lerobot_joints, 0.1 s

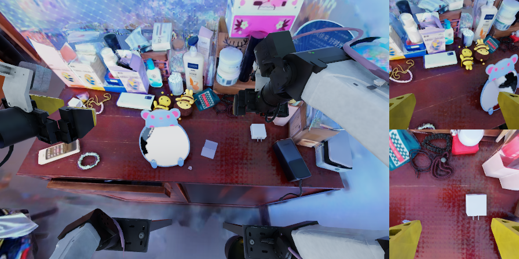R joints 15 90 75 -55 5 14, 345 -162 144, 34 0 -94, 1 -100 1, 79. L joints 34 56 61 -57 42 33, 254 279 260, 76 -29 -58, -30 -95 8, 92. Camera 54 -3 556, 47 4 -88, 5 -100 -2
{"right_j1.pos": 15.3, "right_j2.pos": 90.4, "right_j3.pos": 75.0, "right_j4.pos": -55.1, "right_j5.pos": 5.4, "right_j6.pos": 13.8, "right_grip.pos": 84, "left_j1.pos": 33.9, "left_j2.pos": 55.5, "left_j3.pos": 61.0, "left_j4.pos": -56.6, "left_j5.pos": 41.5, "left_j6.pos": 33.5, "left_grip.pos": 98}

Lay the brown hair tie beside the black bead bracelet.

{"right_j1.pos": 15.7, "right_j2.pos": 89.0, "right_j3.pos": 76.4, "right_j4.pos": -55.2, "right_j5.pos": 6.2, "right_j6.pos": 14.4, "right_grip.pos": 84, "left_j1.pos": 33.9, "left_j2.pos": 55.5, "left_j3.pos": 61.0, "left_j4.pos": -56.6, "left_j5.pos": 41.5, "left_j6.pos": 33.5, "left_grip.pos": 98}
